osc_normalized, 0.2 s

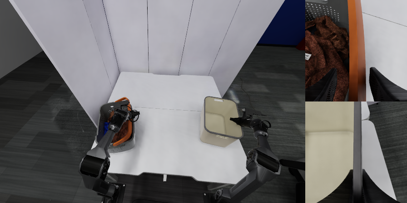R 492 -534 188, 64 -8 -76, -20 -98 -6, 5. L 434 274 245, 56 7 -83, 26 -96 9, 42. Camera -51 72 960, 66 5 -75, 8 -100 1

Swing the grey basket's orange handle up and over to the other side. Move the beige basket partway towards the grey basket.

[-0.037, 0.109, 0.003, 0.000, 0.003, 0.025, 1.00, -0.016, 0.065, 0.099, 0.142, 0.043, -0.008, 0.16]
